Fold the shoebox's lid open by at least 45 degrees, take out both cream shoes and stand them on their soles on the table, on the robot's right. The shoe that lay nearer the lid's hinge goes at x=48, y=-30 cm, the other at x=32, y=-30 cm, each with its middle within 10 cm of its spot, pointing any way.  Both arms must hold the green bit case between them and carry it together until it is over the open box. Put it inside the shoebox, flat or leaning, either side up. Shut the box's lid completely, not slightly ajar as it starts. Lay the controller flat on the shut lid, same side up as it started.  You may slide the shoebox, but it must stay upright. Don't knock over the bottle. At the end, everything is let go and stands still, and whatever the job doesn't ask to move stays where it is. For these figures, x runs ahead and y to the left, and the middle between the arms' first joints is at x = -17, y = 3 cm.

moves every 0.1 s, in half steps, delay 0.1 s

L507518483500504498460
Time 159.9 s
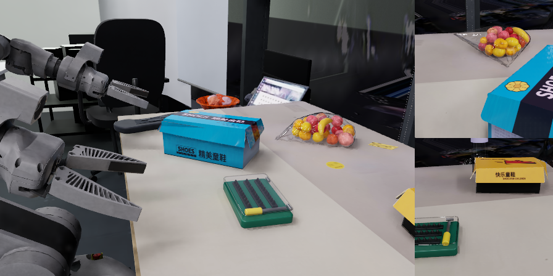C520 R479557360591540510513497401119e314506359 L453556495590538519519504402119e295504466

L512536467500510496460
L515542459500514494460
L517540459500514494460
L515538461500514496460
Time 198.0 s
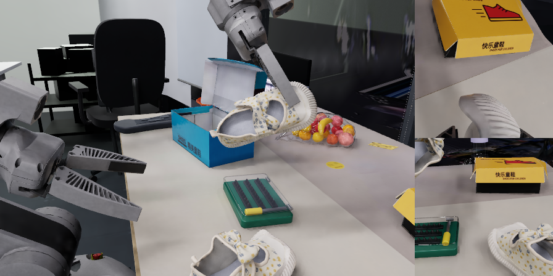C520 R479557360591540510513497401119e314506359 L538536398548576456477463410041e445451497

L535530454476476506500
L522526466484482503500
L522522462484482503500
L535520450476476504500
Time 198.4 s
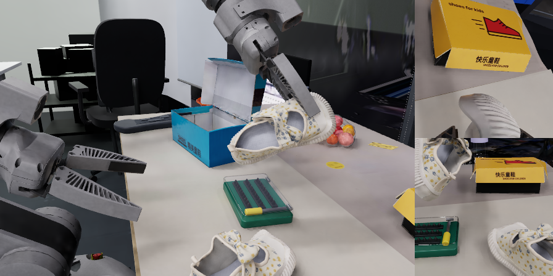C520 R479557360591540510513497401119e314506359 L545540391554571454490451413041e448460494

L522520464482484503500
L520522463482484503500
L537518449476478504500
L521518460482484503500e510550473
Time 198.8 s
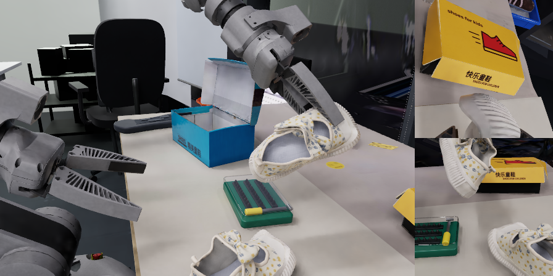C520 R479557360591540510513497401119e314506359 L551543383560565453504439421041e450468489

L521520458482484503500e508556469
L535528452476476504500
L519526461484484503500
L517526461482484503500
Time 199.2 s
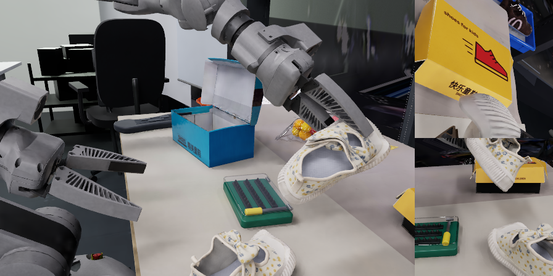C520 R479557360591540510513497401119e314506359 L556547376565560453514430430041e452478481

L535526454476476502500
L527552452474476504500
L515566455476478504500
L504552474484486503500
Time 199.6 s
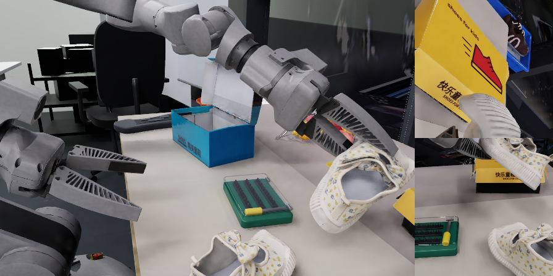C520 R479557360591540510513497401119e314506359 L563555369572553456526420446041e451488471

L495554480486490503500e484556469
L499564486484486503500e480566465
L493582486486486505500
L491552487492492503500
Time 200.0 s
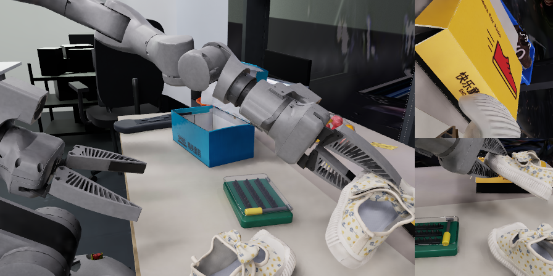C520 R479557360591540510513497401119e314506359 L563567366576550457531415457041e448499463

L493538490492494501500
L497536492492494501500
L494542494494494502500
L493532492494496500500
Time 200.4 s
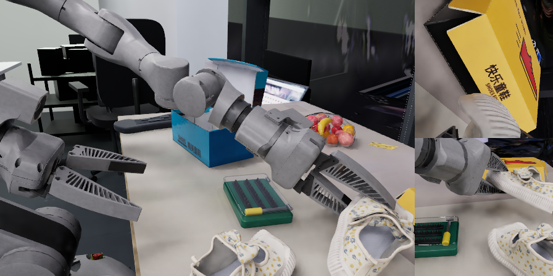C520 R479557360591540510513497401119e314506359 L562574365577548459534414462041e445504458

L496526494494496500500
L496522494494496502500
L496518494
L496514494
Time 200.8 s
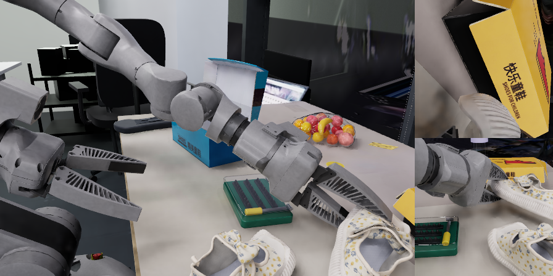C520 R479557360591540510513497401119e314506359 L562578365578548460535413465041e444506455

L493514492496500500500
L493512490
L493514490
L495512490496498500500
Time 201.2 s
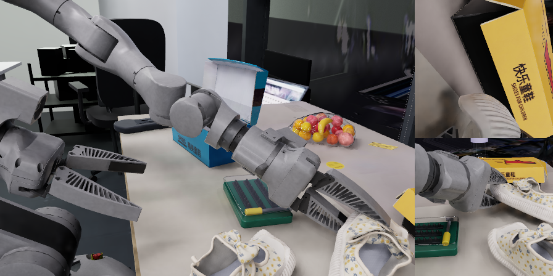C520 R479557360591540510513497401119e314506359 L562580365579547460535413466041e443507454

L495508492
L493504492
L498502496
L498502496
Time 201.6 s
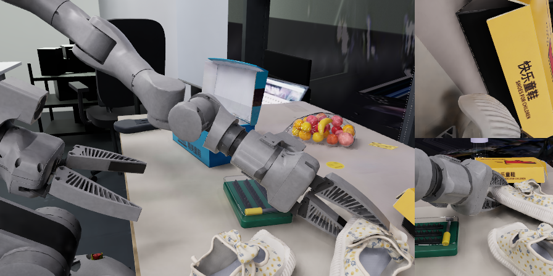C520 R479557360591540510513497401119e314506359 L561581365579547460535412468040e442508453

L498502496
L498500496
L498500496
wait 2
R500500500500500500460 L498500498500502500522
R500500500500500500460 L498500498500502500522
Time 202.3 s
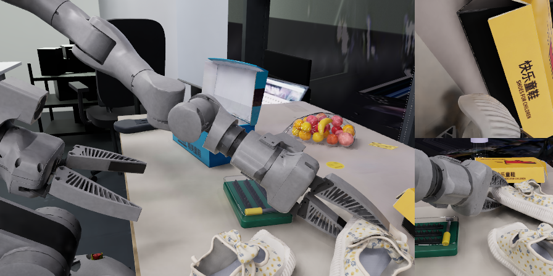C520 R479557360591540510513497401098e314506359 L561581364579546459535412468049e442508453

R500500500500500500460 L500500500500500500514
R500500500500500500460
R500500500500500500460
R500500500500500500460
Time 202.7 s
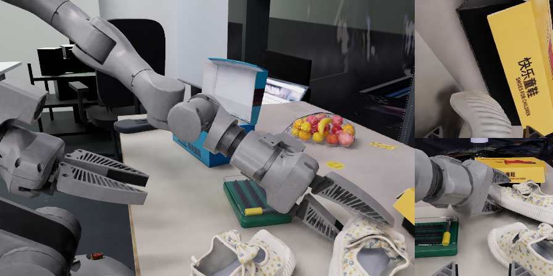C520 R479557360591540510513497401026e314506359 L561581364579546459535412468062e442508453

R500500500500500500475
hold
hold
hold
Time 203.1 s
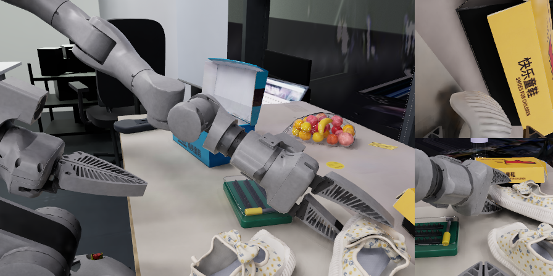C520 R479557360591540510513497401000e314506359 L561581364579546459535412468062e443508456

hold
L477496514
L454490525502502500500
L452492537508508499500
L463488541512512497500
L475480542516516495500
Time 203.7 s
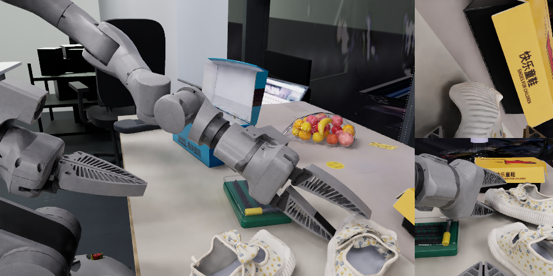C520 R479557360591540510513497401000e314506358 L552579369577548457533413463062e444510468

L479476542518522495500
Re499500488 L485472539522528495500
Re499498486 L489470541526530494500
L491468541526530494500e506452566
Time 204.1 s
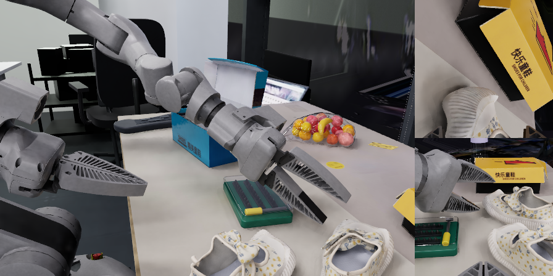C520 R479557360591540511513497401000e314506358 L548574377570552451522419446062e446503483

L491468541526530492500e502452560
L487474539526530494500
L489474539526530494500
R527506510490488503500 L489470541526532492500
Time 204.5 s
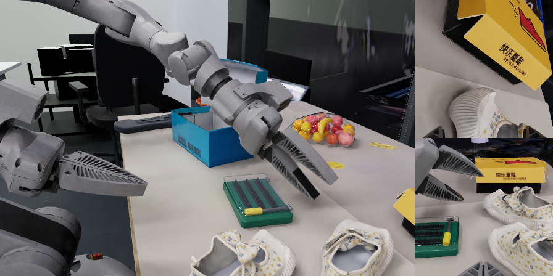C520 R479557360591540510513497401000e317510355 L547568384561558446506429430062e447492493

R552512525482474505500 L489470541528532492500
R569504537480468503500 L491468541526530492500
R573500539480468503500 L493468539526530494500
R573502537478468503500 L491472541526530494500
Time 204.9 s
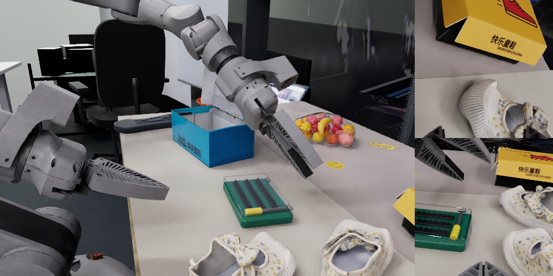C520 R490561365586547521532484407000e329525343 L544562391551566445487443419062e448479498

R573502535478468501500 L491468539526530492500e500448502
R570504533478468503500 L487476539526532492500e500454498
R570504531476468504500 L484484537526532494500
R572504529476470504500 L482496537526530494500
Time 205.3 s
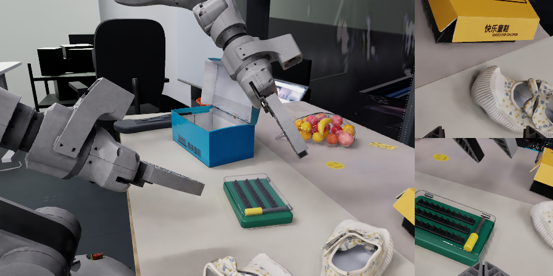C520 R503563373578554532553472420000e355539327 L542557398542573446466458416062e448469497

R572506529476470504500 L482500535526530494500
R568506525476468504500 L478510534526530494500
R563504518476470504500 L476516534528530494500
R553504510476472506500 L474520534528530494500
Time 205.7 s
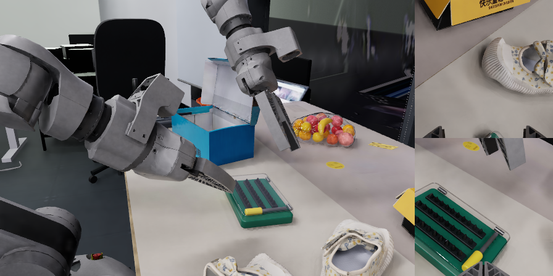C520 R515566380567563539570464438000e383539313 L538558404534581452446475420062e449461492

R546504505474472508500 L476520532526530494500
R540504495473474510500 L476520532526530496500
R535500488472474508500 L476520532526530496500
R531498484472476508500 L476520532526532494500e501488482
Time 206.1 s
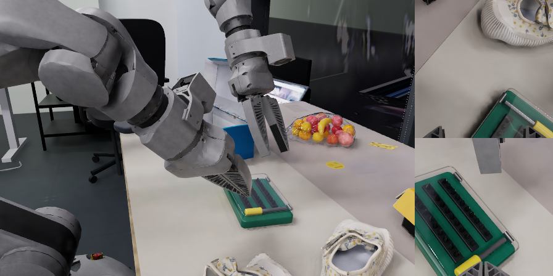C520 R520571382553575539583461461000e405529305 L534563409527588460429490430062e449456487

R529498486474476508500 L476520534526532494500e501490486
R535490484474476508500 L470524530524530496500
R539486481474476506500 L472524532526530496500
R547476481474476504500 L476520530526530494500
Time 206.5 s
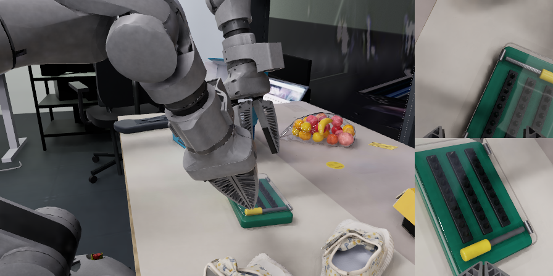C520 R521577382538586533593466484000e421518302 L529567415522593471415504447062e449454484

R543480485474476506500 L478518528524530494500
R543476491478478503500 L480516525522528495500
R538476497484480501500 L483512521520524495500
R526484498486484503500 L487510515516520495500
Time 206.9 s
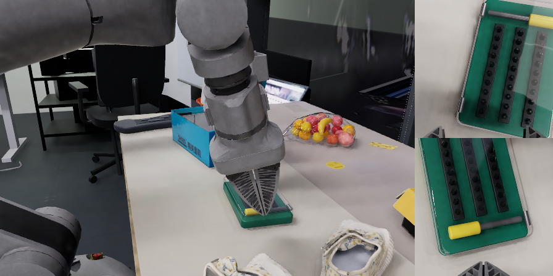C520 R525577379527593524595471505000e434513306 L524571420521596482407514466062e449450480

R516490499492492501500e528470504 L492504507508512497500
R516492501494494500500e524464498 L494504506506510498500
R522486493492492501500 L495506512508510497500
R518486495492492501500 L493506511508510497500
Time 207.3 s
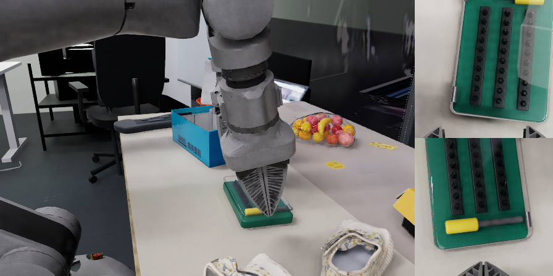C520 R527578379523595520596474513000e439509308 L522573421521597486405517474062e449449478

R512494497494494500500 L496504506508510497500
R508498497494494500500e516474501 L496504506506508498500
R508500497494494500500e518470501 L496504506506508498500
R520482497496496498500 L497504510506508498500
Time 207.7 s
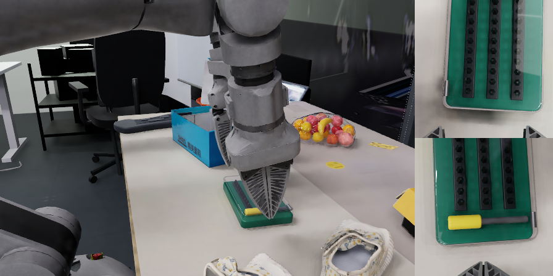C520 R527579379520596517595477519000e442506310 L521574423521597489404519480062e448448477

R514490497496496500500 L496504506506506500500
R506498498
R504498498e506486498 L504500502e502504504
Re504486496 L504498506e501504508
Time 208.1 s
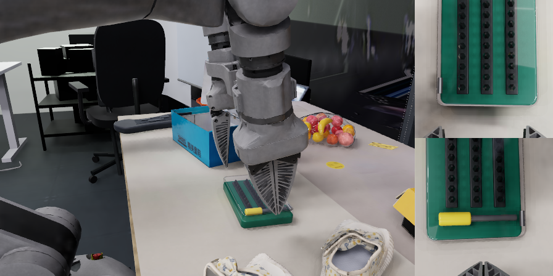C520 R527579379519597515595478521000e444504310 L521574422521597490403520484062e448448477

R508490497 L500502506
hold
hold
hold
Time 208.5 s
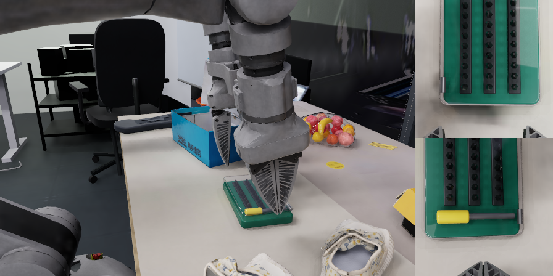C520 R529578379520597516595477521000e445503310 L521574423521597490403519483062e449448477

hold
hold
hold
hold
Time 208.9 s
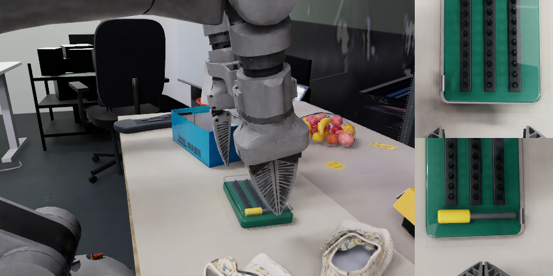C520 R529578379520597515595477521000e445503310 L521574423521597491403520483062e449449477

hold
R498528502 L498526500500500498460
R496552504 L498552498500500498460
R492556507 L495554492500500502460
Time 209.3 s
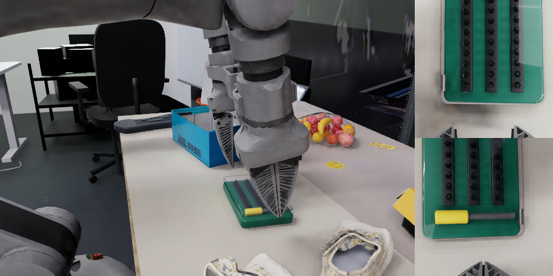C520 R529582379521597515595476521000e444504310 L521579423522597491404520483018e449451477

R495546510 L499544488500500500483
R497526512e506492504 L501524484
R497510512e510482501 L501510482
R511486515 L503502480
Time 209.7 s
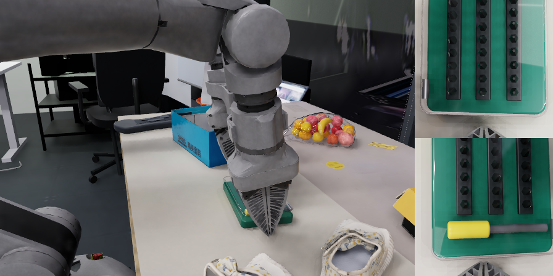C520 R526589381519597516595478521000e444506311 L521584421522597491404520483000e451455475

R500500500500500500500 L500500500
R500500500 L500500500
hold
L502498496
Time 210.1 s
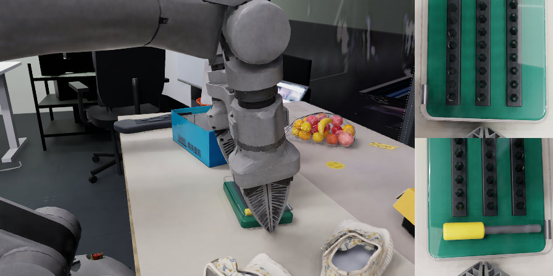C520 R527589381519597516595478521000e444506311 L521584421522597491404520483000e451456474

hold
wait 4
R504496502498500498500 L500500494
R506492504498500496500 L497498492
R505494508 L499498490
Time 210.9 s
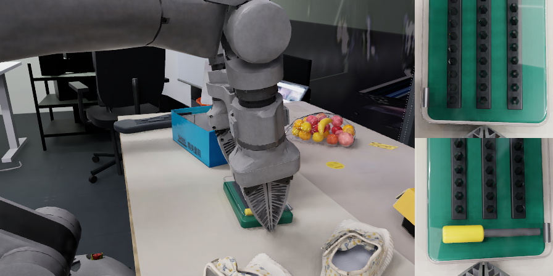C520 R527588382519597515595478521000e445506312 L521584420522597491404520483000e451456474

R501498510 L503498488
R501498512e510482499 L503500486
R499498514e510478499 L501500482
R503488514 L499500484
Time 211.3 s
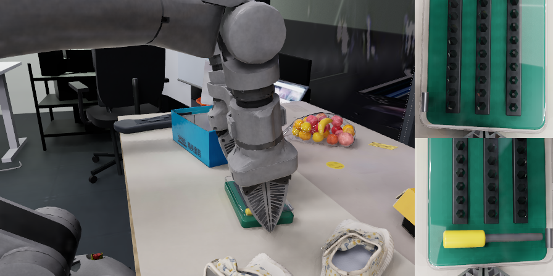C520 R527589383520597514595477521000e446504312 L522584419523597492404521482000e451456472

R501492514 L497500484
R495492514 L495494484
R495486514 L495488484
R493466515 L495466484
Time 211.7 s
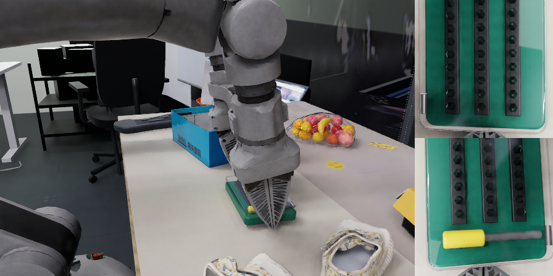C520 R528587383521597514595477520000e447502312 L522584419522597493404521482000e450455472

R493448513 L497446484
R497430512e511458491 L499430484
R497422512e511450491 L499420484
R503442512 L501446484
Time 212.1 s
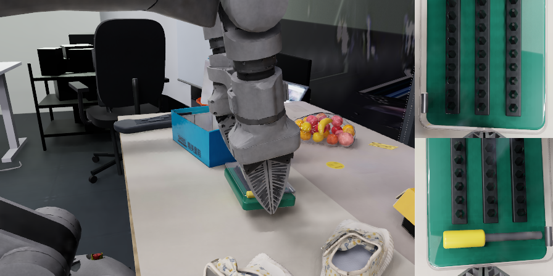C520 R527576383520597514595478520000e448498311 L522572419522597493404521482000e449450473

R501476512 L499478484e499496508
R491498511 L493496482e503506508
R489500513 L493500484
R489498513 L495500484
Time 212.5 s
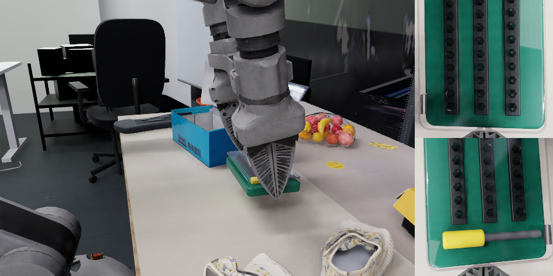C520 R529573383521597514595476520000e448495311 L522570419523597493404521482000e448448474

R491498513 L495498484
R491498511 L497498484
R491500511 L497498484
R491500513 L497498484
R491500513 L497498484
R491500511 L497498484
R491500511 L497498484
R491500513 L497498484
R485494521502496502500 L489492487
R478488530502494502500 L481486489
R467478538502492500500 L470474500496498500500
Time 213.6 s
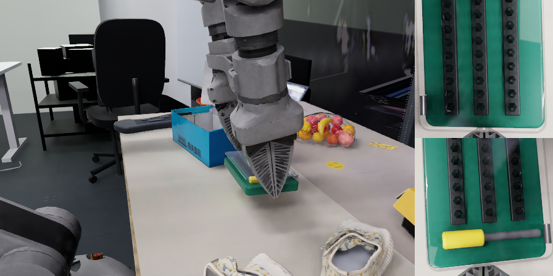C520 R527572384521597514595477521000e449494310 L520569420522597493404521482000e448447476

R461470545502490500500 L462466507496494498500
R455464551502488500500e508466497 L455460511496494498500
R454460555502488500500e510460497 L453456515496494498500
R471460544504490498500 L470466504
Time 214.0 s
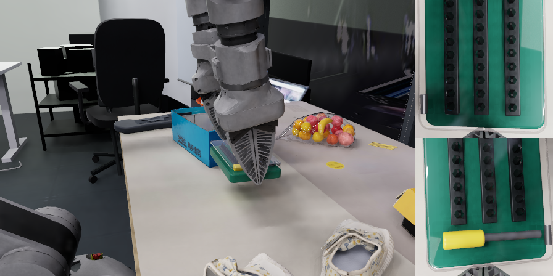C520 R519567391520597514594477525000e449491310 L511563427523597495405521477000e445442485

R469464548504490498500 L468468508496496496500e478466530
R458468555502488500500 L459462515496494496500e468456536
R461470553502488500500 L471460514496496496500
R470476564502488500500e521468519 L482468525496494496500
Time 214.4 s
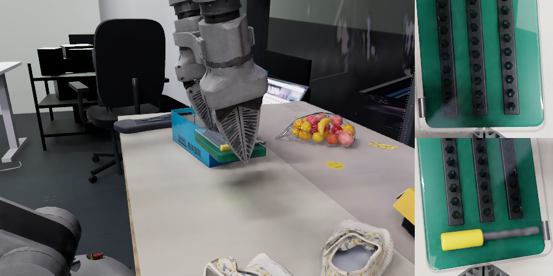C520 R515561398521596516592475530000e452487312 L503558433523597496406521472000e440437492

R471482578502486500500e532466532 L483474539496492496500
R483476571502486498500 L490478533496494494500e468468530
R485486573502486500500 L490484535496494496500e468468526
R489494577502488500500 L500478536496492494500
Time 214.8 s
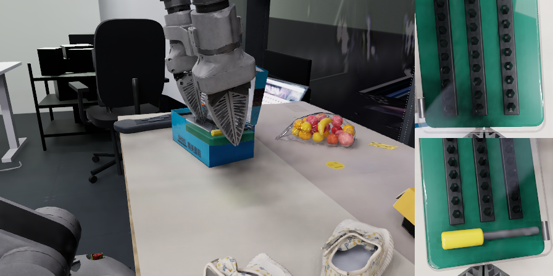C520 R512558410520596518590474536000e457483318 L498556444523597498408521467000e435433500

R487496575502488500500 L501482538496490494500
R485494579502486500500e529476548 L499486540496492494500
R486494583502486502500e530472554 L497486546496492496500
R490486583502484500500 L501486544496492494500e462482531
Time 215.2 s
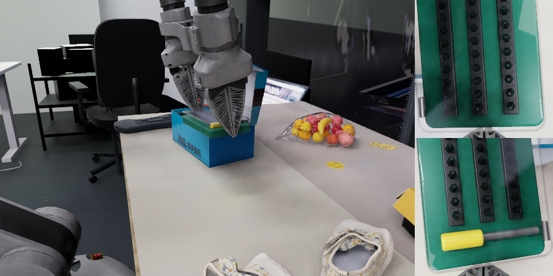C520 R512558423520596520587474541000e463481327 L495555456525597500411523461000e429431508

R486490583502484500500 L497486544496490496500e462480529
R487494581502486500500 L499480542496490494500
R485494577502486500500 L499484542496492494500
R483494581502486500500e518482559 L501486546498492494500
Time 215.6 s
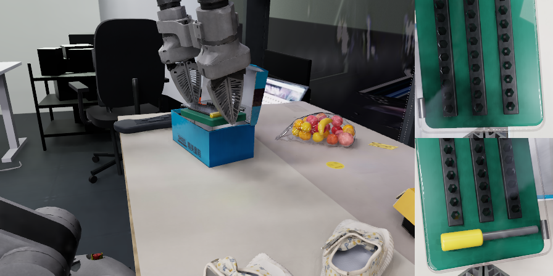C520 R511557437519596521584473547000e467479338 L492554469525597501414523454000e421429515

R484496585502486500500e516482563 L502488552498492496500e460494531
R483494577502486500500 L503490544496494496500e464492525
R485508571500494500500 L511496541496500494500
R483520571500500502500 L515506547496506494500
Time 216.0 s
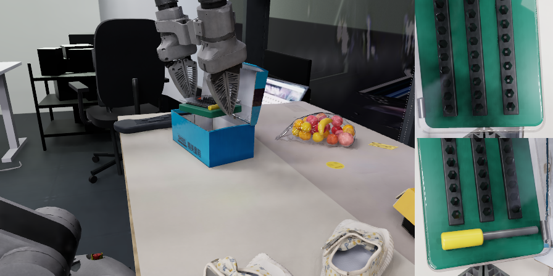C520 R511557451519596523581472551000e470478349 L490555482525597503416524451000e415430521

R481518551 L514504525496506496500
R483530539500502502500 L515518513496506496500
R483546541502506502500 L519538517496510496500
R482564531 L514556505494508498500
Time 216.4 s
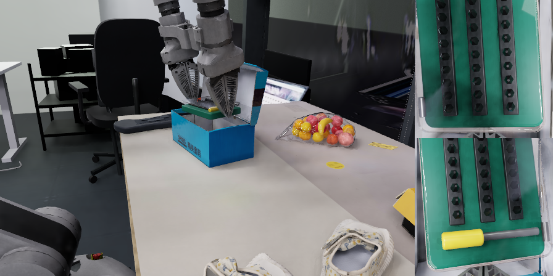C520 R510563459520596522583472548000e470482357 L492560491526596503414525455000e412433525

R483572519500500504500 L511564489494504500500
R485548513 L509544483494504498500
R485546515 L509544483
R491558515500494502500 L513554483496502498500
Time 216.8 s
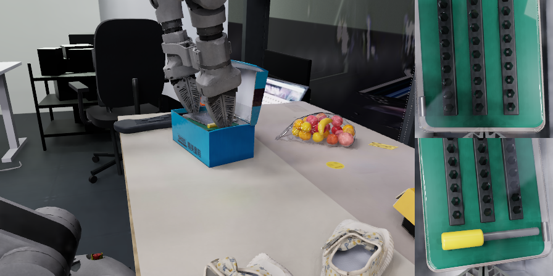C520 R510574460519596521585473546000e469488360 L492571492526597501414524455000e416439526

R487558513500494504500 L509554481
R485546515 L507544481494502500500e518532503
R487536513 L509534481494502500500e512530505
R487532513500496504500 L507530481
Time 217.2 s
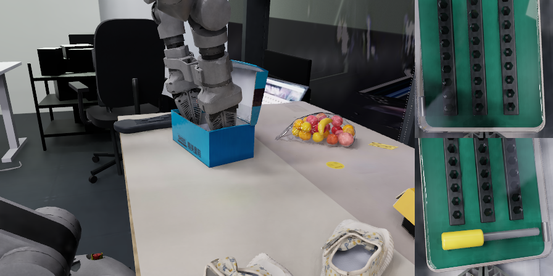C520 R510584460518596520585475547000e468493361 L493581492524597501413522455000e419444526

R487520513 L507516481
R487508513 L511502483
R490502505 L507498491
R494502498 L504498498
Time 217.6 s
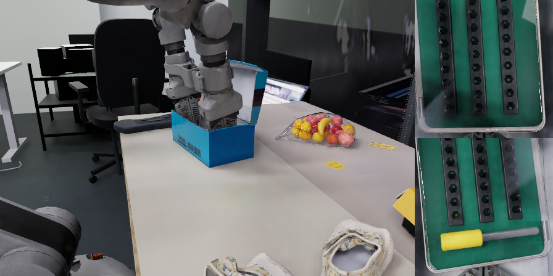C520 R510586460517597520585476547000e468495362 L492583492524597500413521455000e420446527

R496498494 L500494500
R497496492 L500490502
R499464492502498496500 L498460502500500496500
R497432492 L496432500502500496500
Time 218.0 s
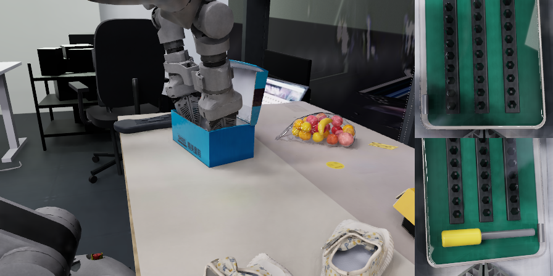C520 R509584459516596521584475549000e468492359 L492580492526597498413522456000e416444528

R497408490502502496500 L492410501
R495400488 L490400501502500496500
R485398479 L480396495e441470516
R476398470 L465396492e437472514
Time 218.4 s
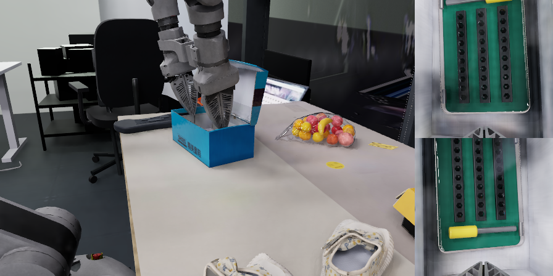C520 R506565457517596522583474548000e470484356 L489561491527596499413524456000e408438530

R489438479 L476440498
R501478490 L496476500
R502498494 L498496502
R500500496
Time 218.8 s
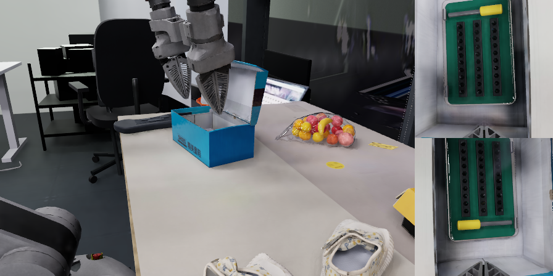C520 R505558455518596522583473548000e470479353 L486554490528596499414524456000e402435532

hold
hold
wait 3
R500496468498508504536 L490488525498498506540
R500492438495514508536 L477474550495494510540
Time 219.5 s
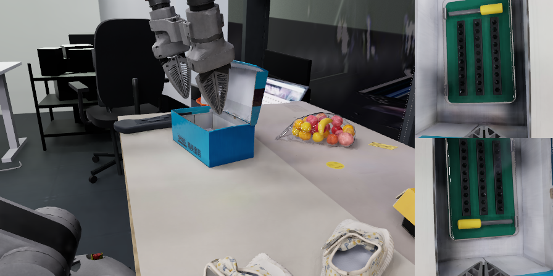C520 R504558452517596521585475547013e470478351 L484554492525597499413522456013e400435532

R503488428493518509523 L482462557493492509540
R505492452496512506500 L494468536494494504540
R502494448496512506500 L496470536494494504540
R500492434493516511500e494464470 L485470547493494509540
